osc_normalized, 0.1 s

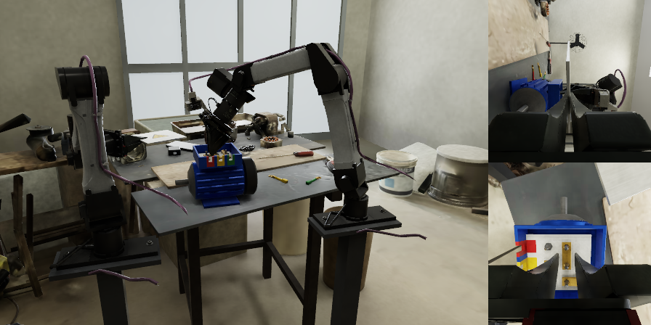R 285 21 159, 0 65 -76, 100 -1 0, 25. L 352 221 188, 64 -77 -1, 2 1 100, 4. Camera -779 217 484, 91 -26 -32, -27 -96 0

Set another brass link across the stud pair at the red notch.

[0.000, 0.000, 0.000, 0.000, 0.000, 0.000, 0.43, 0.000, 0.000, 0.000, 0.000, 0.000, 0.000, 1.00]
